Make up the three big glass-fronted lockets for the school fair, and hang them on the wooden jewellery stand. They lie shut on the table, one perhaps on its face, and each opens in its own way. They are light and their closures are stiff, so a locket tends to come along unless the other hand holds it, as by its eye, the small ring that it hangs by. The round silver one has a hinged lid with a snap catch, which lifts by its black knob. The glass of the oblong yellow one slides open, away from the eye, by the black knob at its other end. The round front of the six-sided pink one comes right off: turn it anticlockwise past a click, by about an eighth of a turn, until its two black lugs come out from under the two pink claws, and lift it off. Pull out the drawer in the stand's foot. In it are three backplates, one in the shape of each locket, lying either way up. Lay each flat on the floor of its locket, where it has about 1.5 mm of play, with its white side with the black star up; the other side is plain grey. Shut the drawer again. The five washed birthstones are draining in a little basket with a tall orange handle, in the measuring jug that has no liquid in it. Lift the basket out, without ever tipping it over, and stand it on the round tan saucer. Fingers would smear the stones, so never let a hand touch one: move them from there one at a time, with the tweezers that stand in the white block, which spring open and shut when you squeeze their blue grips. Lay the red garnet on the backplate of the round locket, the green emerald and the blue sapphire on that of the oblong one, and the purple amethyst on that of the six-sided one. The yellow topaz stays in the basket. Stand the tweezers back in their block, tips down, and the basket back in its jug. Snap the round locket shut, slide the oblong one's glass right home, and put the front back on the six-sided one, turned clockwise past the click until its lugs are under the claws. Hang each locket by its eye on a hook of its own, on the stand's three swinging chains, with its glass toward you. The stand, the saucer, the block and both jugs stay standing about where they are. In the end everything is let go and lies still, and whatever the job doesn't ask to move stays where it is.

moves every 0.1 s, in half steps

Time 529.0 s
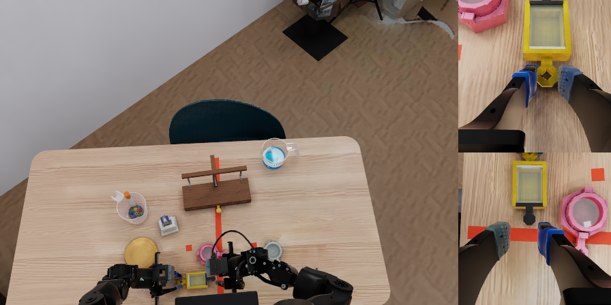C564 R489808299443582495493501600028e562751277 L463821298580560507508501400022e425747269

R485524493
R487526493
R487520491
R489518491
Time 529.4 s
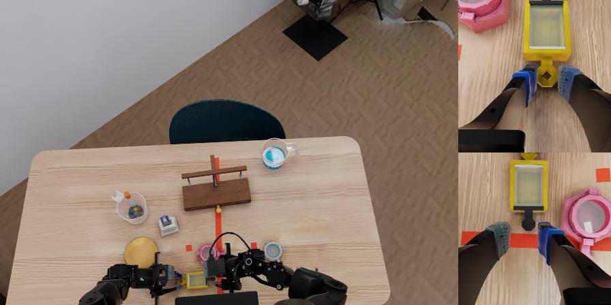C564 R487812299443582495493501600028e559752277 L463821298580560507508501400022e425747269

R489516491
R491518493
R489516493
R493512493
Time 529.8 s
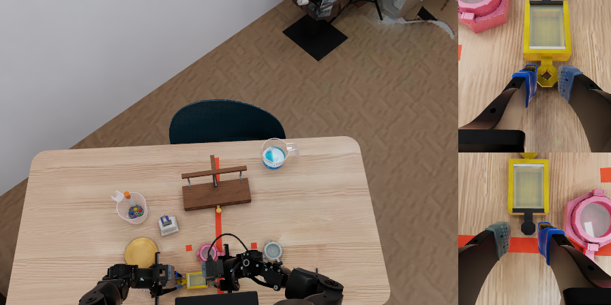C564 R486815299443582495493501600028e558753278 L463821298580560507508501400022e425747269

R495504492
R497502494
R497502494
R498504494
R497502494
R498502494
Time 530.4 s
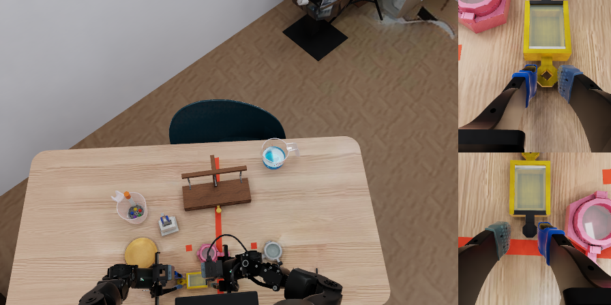C564 R485815299442582495493502600028e557754277 L463821298580560507508501400022e425747269

hold
hold
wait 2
R500514506
R501530514
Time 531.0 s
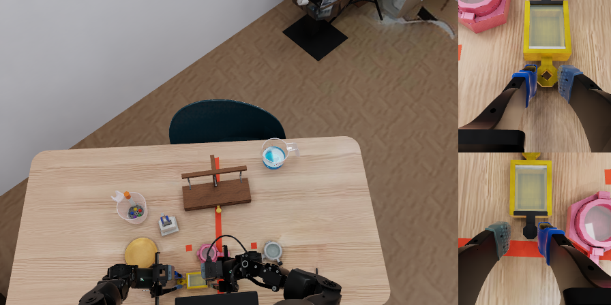C564 R485817299442581494493502600028e556754277 L463821298580560507508501400022e425747269

R499536512
R493530509
R491514507500500502473
R495502508502500502473
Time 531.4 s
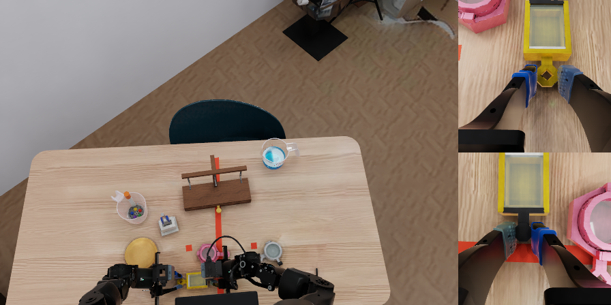C564 R485822300442582495493502600016e553755278 L463821298580560507507501400022e425747269

R500498504500498500485
R500498502500500500485
R500498502500500500485
R510496503
R520496502
R536498503
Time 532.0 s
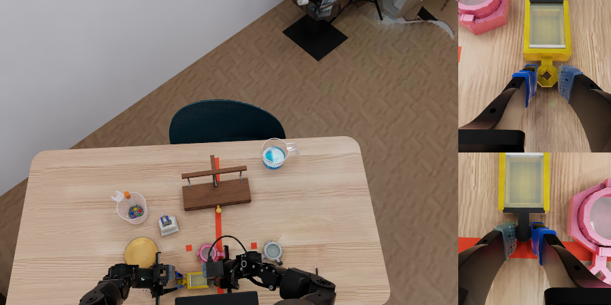C564 R487822300443582495493502600016e554755278 L464821298580560506507501400022e425747269

R544498506 L494502498
R546498506 L494500498
R542500505 L496500498
R536500505 L496500500
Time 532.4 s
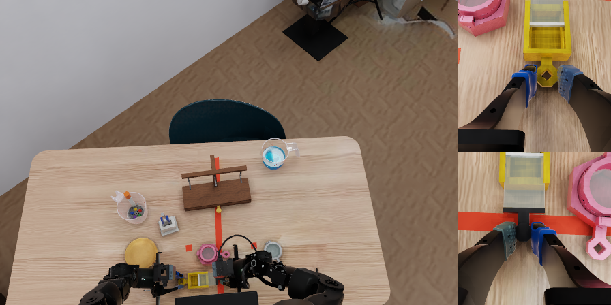C564 R493822300442581494493502600016e558753278 L464821298580560506507501400022e425747269

R524500504 L496500498
R522500504 L496500498e501504490
R522500504 L496502498
R524500506
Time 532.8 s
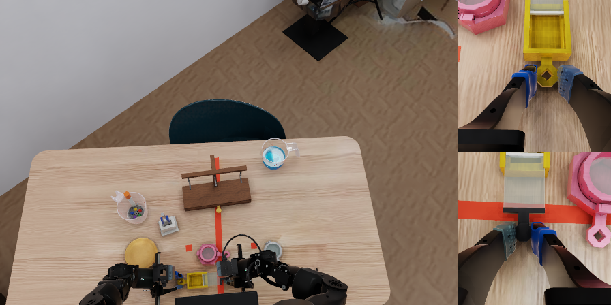C564 R496822300442581494493502600016e560752277 L463821298580560506507501400022e425747268

R524500506
R524500506
R522500506
R516500505
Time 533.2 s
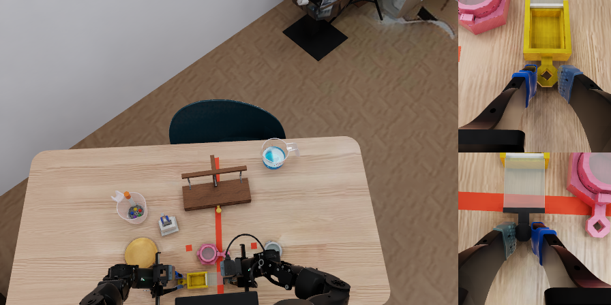C564 R498822301442581494493502600016e561751277 L463821298580560507507501400022e425747268

R512500505
R512500505
R512500505
R510500505
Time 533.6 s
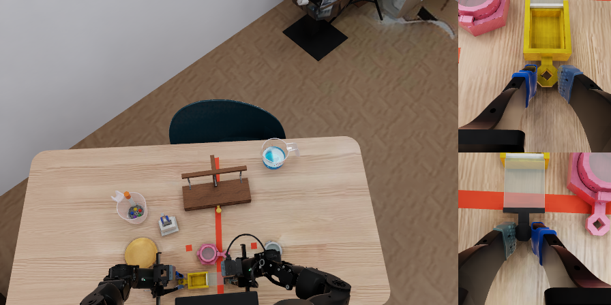C564 R498821301442581494493502600016e562751277 L464821298580559507507501400022e425747268

R506500502 L496500500
R504500502 L494500502
R504500502 L494500502
R504500502 L494500502
R504500502 L494500502
L494500502
L494500502
R502502502 L494500502
L494500502
L494500502
L494500500
R502502502500500500514 L494500502500500502514
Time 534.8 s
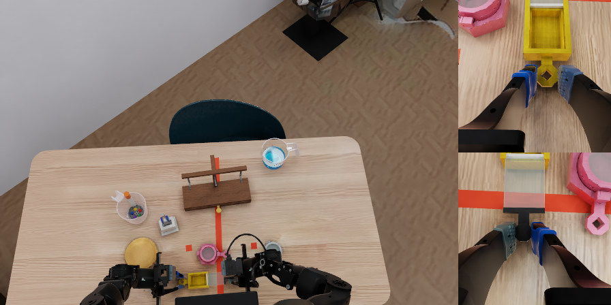C564 R499821301441581494493502600016e562751277 L464821297580560506507501400022e425747268

R502502502500500500512 L494502502500500502512
R502502500502500500510 L500498502500500500510
R486496495 L527484508503498488500
R487496493 L528486506503498488500
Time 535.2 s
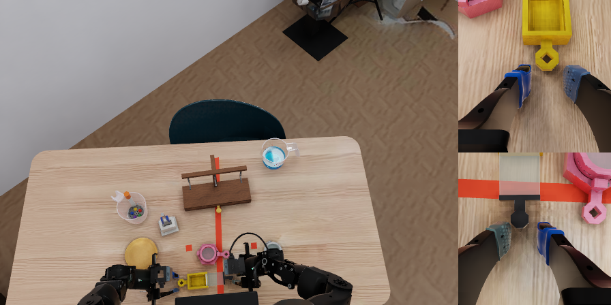C564 R501822302443582495493501600027e562750277 L460822297577564506507501400032e424747267

R491498493 L520492506501500492500
R492500495 L514496501
R492500495 L510498503
R496500496
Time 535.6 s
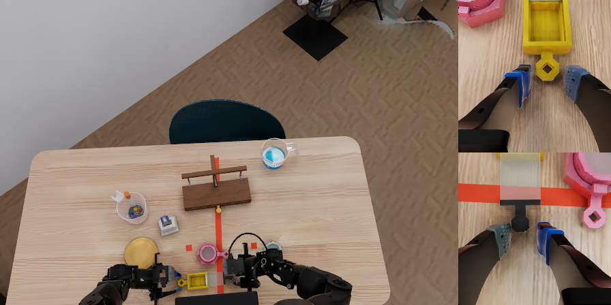C564 R500822302442581495493501600027e562750277 L462822297578562506507501400032e425747267

hold
hold
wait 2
R506474500 L488474499
R512448501 L476450498
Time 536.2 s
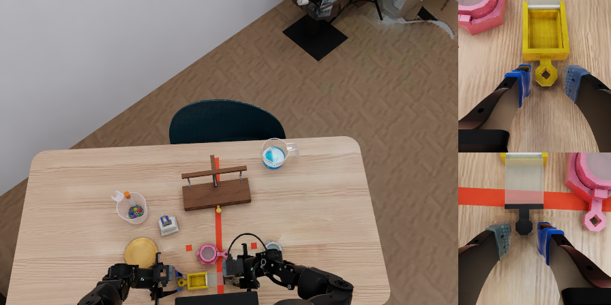C564 R499819301442581494493501600027e563750277 L463818297580560505506500400032e423746267

R512456523499502508500 L494454520499492508513
R509480541499504514500 L517474536496488520513
R506494555501508516500 L550474548499490518507
R500494544501506510500 L537480533501494510500
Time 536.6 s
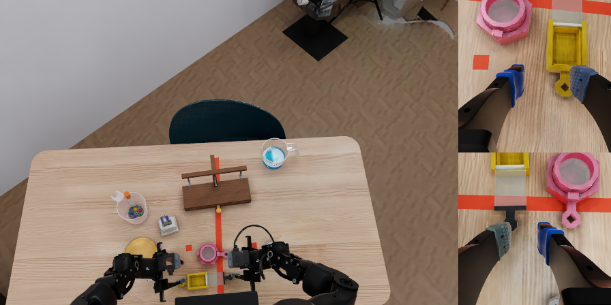C564 R501814306434575495495502600027e565748278 L466813304571569509513500401045e420743265

R497492540501504512506 L540482531501494510512e498492520
R495490542501504518506 L541486536497492516512e502492530
R498492546501506514500 L546476546501494514507
R497494542501504512500 L540474549505494512500
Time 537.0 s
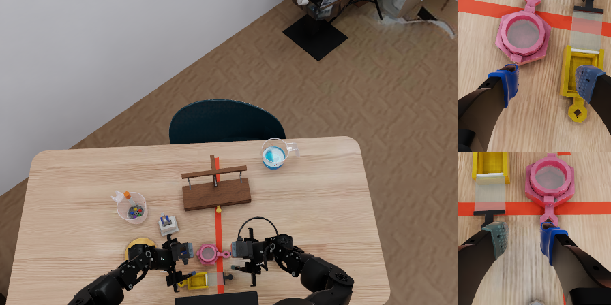C564 R500813313426568497498503600032e562749281 L473811310563577512519499402056e420742269

R496494528501502508500 L526484526502496506500
R494502522502502504500 L522494522502498504508e508496525
R493506517500502506500 L518504522502496506508e510498527
R491508517 L520504522502498506505
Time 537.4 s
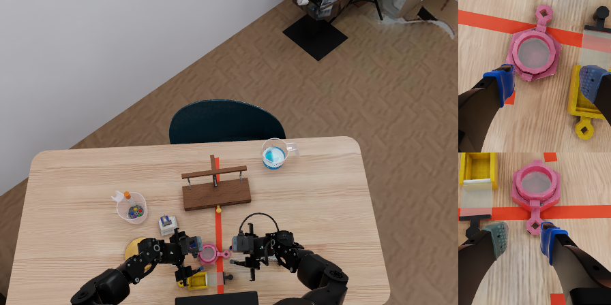C564 R499813316423564498499502600032e560749283 L478810314560579513521500402063e422743272

R493508515500500504500 L514504521502498506500
R493506513 L513504515500498506500
R495506512500500502500 L511504513
R493504511502500504500 L511504513500498504500
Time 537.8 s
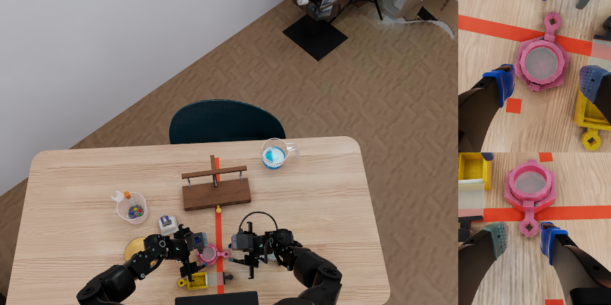C564 R498815318422562498500502600032e557750284 L481811317558580514523501403064e425744274

R495504512 L509506513500496506500
R495504512500502502500 L511502511
R495500512 L507500509
R497498508 L500500506
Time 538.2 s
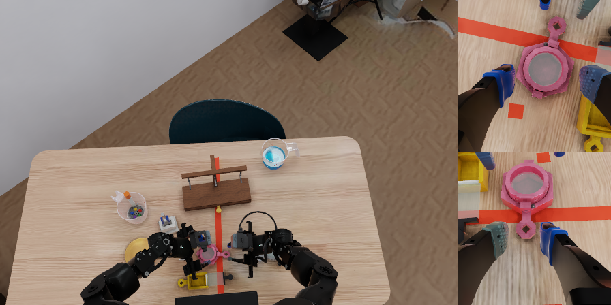C564 R497816319421561498500503600032e554751285 L482811318556582515524501403064e426745276

R500498506 L498500504
R500498506 L498500504
R500498506 L498500504
R500498504 L496500504
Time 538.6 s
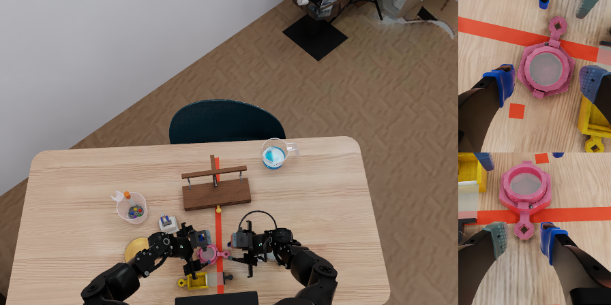C564 R497816319421561499500503600032e554751286 L482812319556582515524501403064e427745276

hold
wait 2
R492516497 L504520496500502502500
R485532493 L511538491500506502500
R481536492500500498500 L517542489
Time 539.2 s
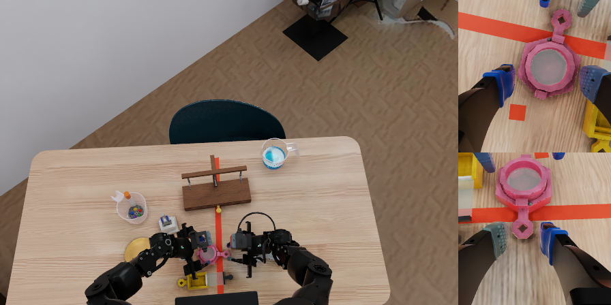C564 R497818319421561499501502600032e551752286 L482815319554583515524502403064e428746276

R478530496 L517536493
R486518499500500500468 L510520495498500498460
R492506499502500500468 L506508495498500500460
R496500500502500502479 L504502496500500498460
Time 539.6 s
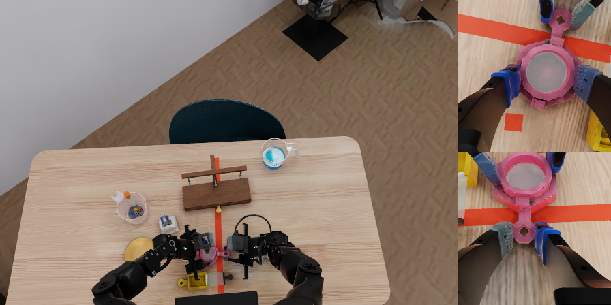C564 R495822319421562499501502600022e546753287 L483819319555583514523501403052e431748278

R500500500500500500479 L506502497500500498460
R498500500500500500479 L504502494500500500460
L502502496500484500490
L502500500500468498490
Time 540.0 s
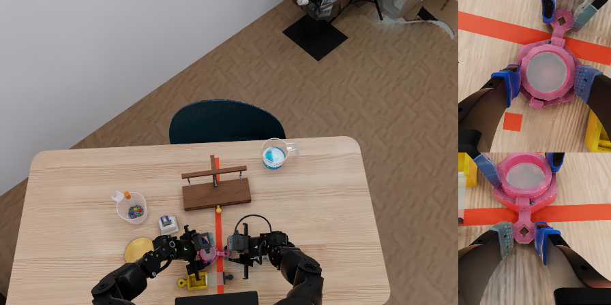C564 R495822319421561500501502600022e546753287 L484819319554582518529502404052e431748276

L500502498500460498490
L498502496500460500490
L498502496498460500490
L498502496498460500490
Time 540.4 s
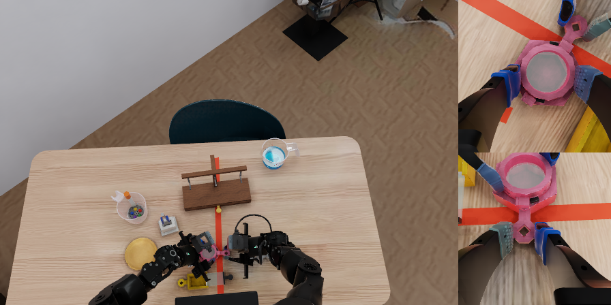C564 R495822320421562500502502600022e546753287 L484819319547582532555502416052e430750270

L500500496498460498490
L502500496500460498490
L504500496500460498490
L502500496498462498490
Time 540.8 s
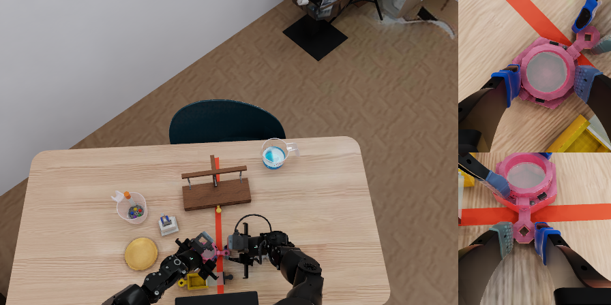C564 R495822320421562500502501600022e546753287 L483819320536582545576502435052e431752265

L502488496498478498490
Re497506492 L500480496498492500490e497502482
Re497506492 L498482498e497500486
R500500500500504502514 L500484500
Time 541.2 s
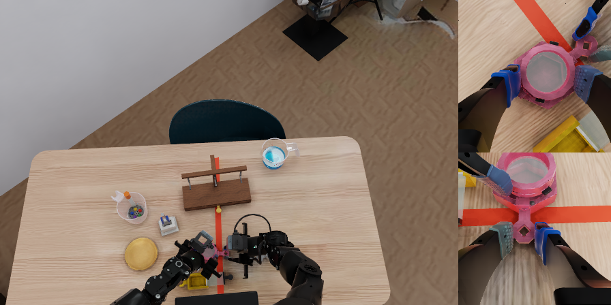C564 R494822319421562499500501600022e546754287 L484816320533582546580501440052e432753262

R502500498500502502513 L498486498
R504500500500500500511 L498482500
R504502502 L496482502
R504502502 L496482500
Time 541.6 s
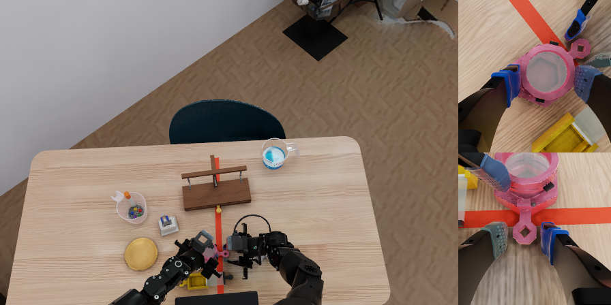C564 R494822319421561500500501600034e546754286 L484813319533582546580501440052e431753262

L496486500
L496492500
L496498500
L496498500
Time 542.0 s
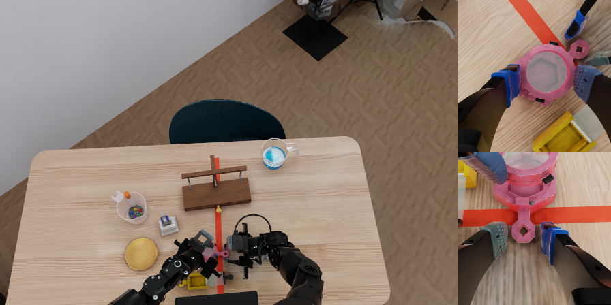C564 R494822319421561500501501600034e546754286 L484812319533582546580502440052e430752262

hold
L496498500
hold
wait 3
R508480499 L470502502
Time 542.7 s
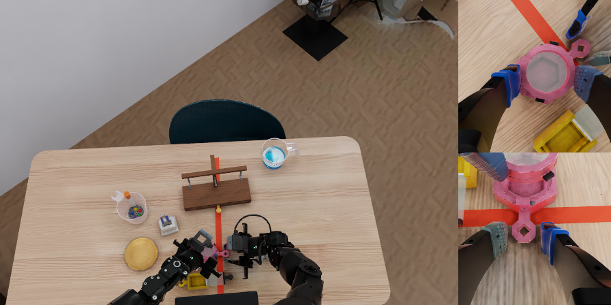C564 R494822319421561499500502600034e547754286 L483812319534582546580501440052e429752261

R516460499 L442506503
R522456502 L429508504
R527466486 L425514504500498506490
R523472468 L430516502
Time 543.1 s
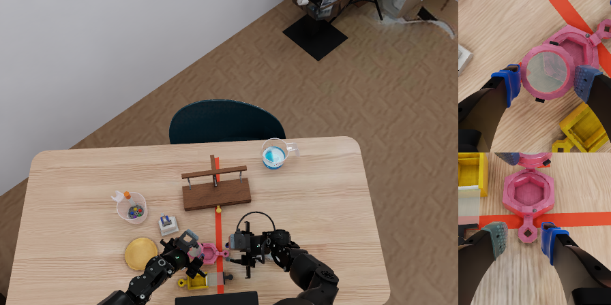C564 R496814317421561500500501600034e555752283 L472813320534582546579501439052e425749260

R519474461e554478478 L429516504
R519478465e547474486 L448522504
R519482469 L462526503
R516480481 L474526502
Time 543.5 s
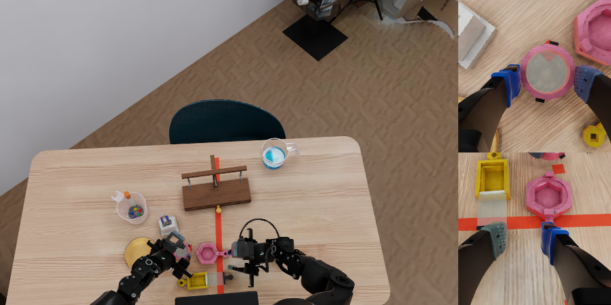C564 R498810312420561499500502600034e563749279 L463817320533583546580502440052e423747259

R514486479 L482520505
R511490485 L486516505
R509492491 L493508507
R506496497 L500510506
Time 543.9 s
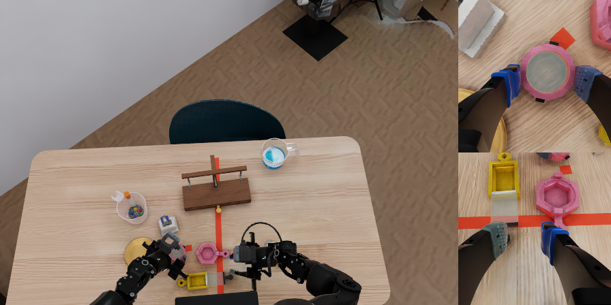C564 R499808308421561499500502600034e566747277 L459820320532583546581502441052e423747260

R504498500 L503512506
L506516504
L506516504
L506508504
